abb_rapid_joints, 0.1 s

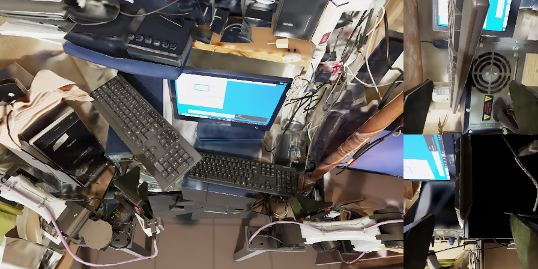R joints -91 146 49 -78 -71 -90, 146 -417 4, 95 31 -3, -1 -8 -100, 87. L joints -114 28 25 -12 -79 67, 117 145 258, 82 -57 -5, -12 -9 -99, 87. Camera -129 -21 911, 53 -1 -85, 2 -100 3
T_ROB_R: MoveAbsJ [-91.4,146.0,48.8,-78.2,-70.6,-89.7], vmax, fine, tool0;
T_ROB_R: g_MoveTo 87.0;
T_ROB_L: MoveAbsJ [-113.7,27.9,25.1,-12.5,-78.5,67.1], vmax, fine, tool0;
T_ROB_L: g_MoveTo 87.0;

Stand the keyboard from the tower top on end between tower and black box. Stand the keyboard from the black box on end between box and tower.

T_ROB_R: MoveAbsJ [-91.6,146.7,49.0,-82.9,-70.9,-90.2], vmax, fine, tool0;
T_ROB_L: MoveAbsJ [-113.7,30.7,23.3,1.4,-78.7,79.4], vmax, fine, tool0;
